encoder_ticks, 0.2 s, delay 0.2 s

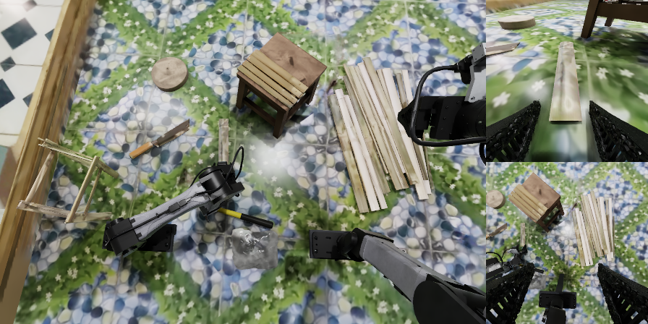R joints -13 77 99 -85 -6 -13, 272 -352 608, 45 1 -89, 2 -100 0, 94. L joints -57 190 67 80 -51 -35, 289 104 17, 90 4 -44, 4 -100 0, 72. Camera 81 -17 1005, 22 3 -97, 4 -100 -2
1897,2929,3175,1078,1977,1900,94,1403,4207,2808,2963,1465,1652,72

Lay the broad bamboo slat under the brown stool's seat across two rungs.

1897,2929,3175,1078,1977,1900,94,1401,4211,2814,2959,1464,1647,30
